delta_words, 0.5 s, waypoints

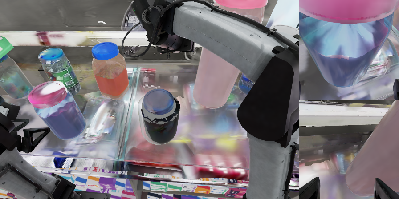R 99 270 510, 46 53 71, 89 -25 -38, 61. L -386 424 298, 37 50 78, 91 -6 -40, 98. Camera 568, -3 72 69, 100 4 0

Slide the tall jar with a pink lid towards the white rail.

R left 8 down 42 away 53 tipaway 10 cw 8 tipright 2 close 1 L right 1 down 32 away 15 tipaway 11 cw 3 tipright 2
